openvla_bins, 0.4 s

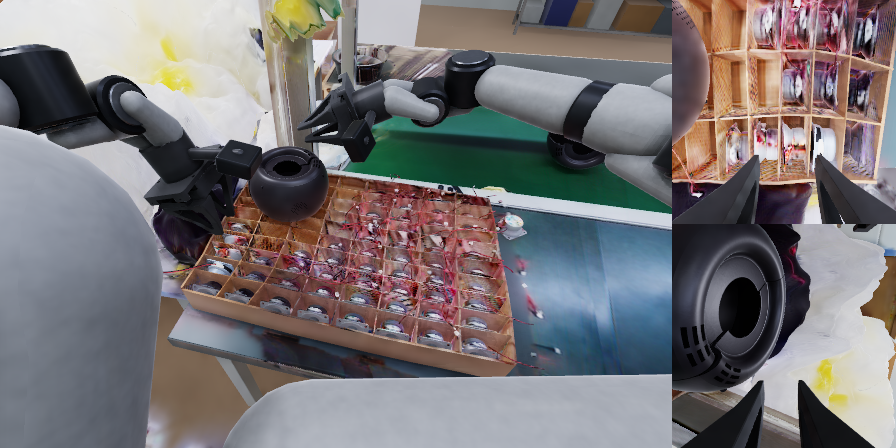R -46 -150 539, -90 26 34, -43 -64 -63, 21. L -166 -7 480, 31 70 64, -21 71 -67, 34. Base. Camera 459, -1 -70 -72

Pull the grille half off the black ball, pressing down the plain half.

128 128 128 128 128 128 63 160 73 129 131 125 135 210 128 128 128
